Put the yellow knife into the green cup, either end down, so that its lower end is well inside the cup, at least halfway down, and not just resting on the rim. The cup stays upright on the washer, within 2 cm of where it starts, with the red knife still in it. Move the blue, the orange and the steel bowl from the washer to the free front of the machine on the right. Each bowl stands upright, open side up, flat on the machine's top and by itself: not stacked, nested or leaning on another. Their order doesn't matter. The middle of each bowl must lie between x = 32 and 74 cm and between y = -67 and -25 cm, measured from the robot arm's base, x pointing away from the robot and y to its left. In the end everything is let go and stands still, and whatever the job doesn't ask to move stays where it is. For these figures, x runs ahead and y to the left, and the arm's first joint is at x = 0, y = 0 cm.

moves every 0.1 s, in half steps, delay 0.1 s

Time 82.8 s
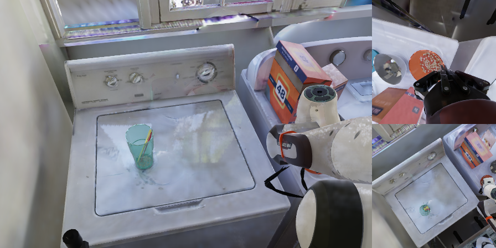C547 R600692387523597510413525459004e559573279

R507498510
R502498505
R500498504
R500498504
R500498504
R500498504
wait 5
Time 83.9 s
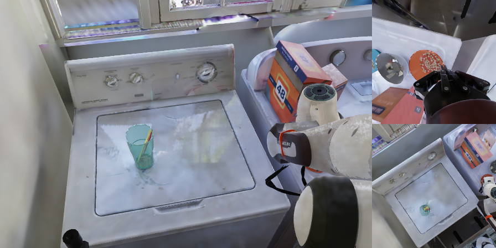C547 R601692388524596510412526459004e559574280

hold
hold
hold
R499500498500500500528
R499500498500500500528
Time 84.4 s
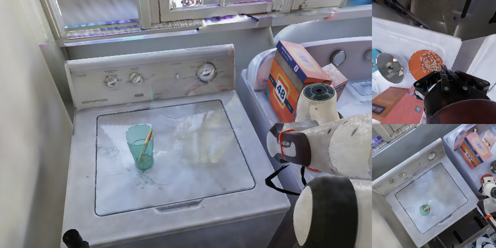C547 R601692389524596510413527459005e559574280

R499500498500500500526
R499500498500500500516
R499500498501500502506
hold
hold
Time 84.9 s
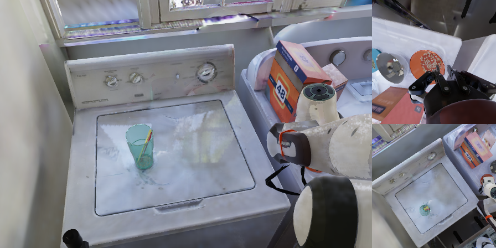C547 R601692389525596511413527460032e559574280

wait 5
R491478495500500500514
R485454491500500500514
R480430489500500500512
R475412483
R475402478
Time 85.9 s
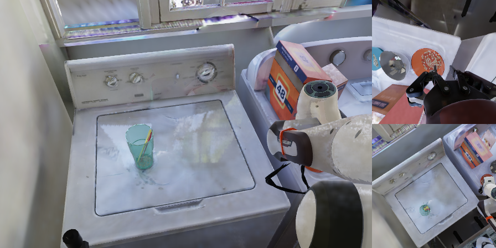C547 R600688389524596512413527460046e559573278

R474400476
R481426478
R489454481
R495478485
R499490487494502496500
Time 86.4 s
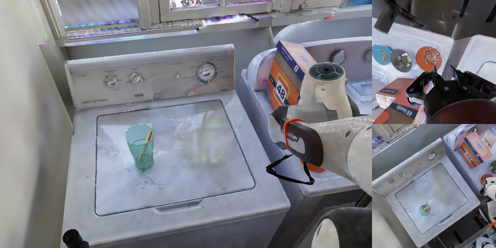C547 R596675388523596513412526460046e559571269

R499494487494502496500
R499494487494500496500
R500494489
R500494489
R500494489
R500494489
R500494489
R499492492
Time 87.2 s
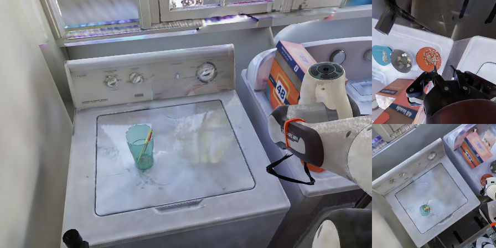C547 R596675387523597512413526459046e559571269

R500492496
R501492497
R501494497
R501494497
R501494497
R501494497
R502494499
R502496499
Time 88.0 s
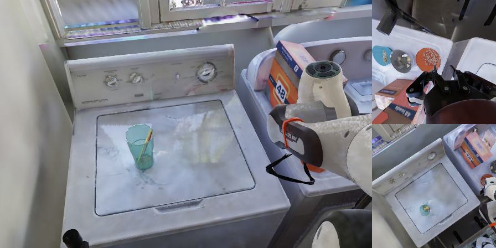C547 R596674386524596511413526459046e559571269

hold
hold
hold
hold
hold
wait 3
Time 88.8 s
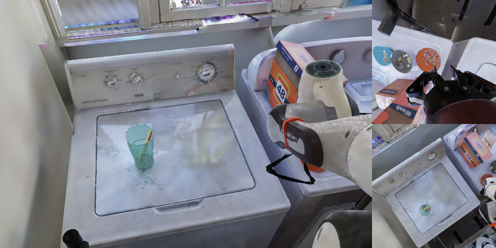C547 R596674386524596511413527459046e559571268

hold
hold
hold
hold
hold
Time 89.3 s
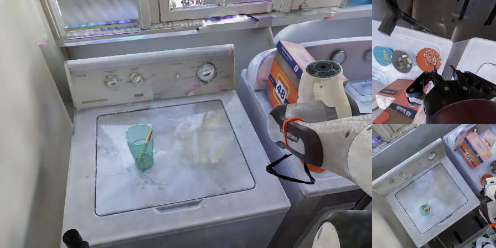C547 R596674386524596510413527459046e559571268

hold
hold
hold
hold
hold
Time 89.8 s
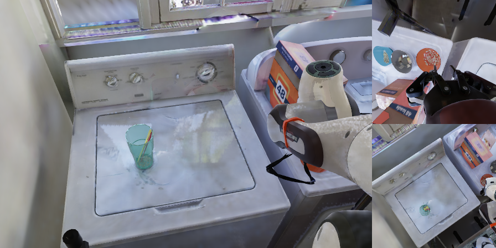C547 R596674386524596510413527459046e559571268

done
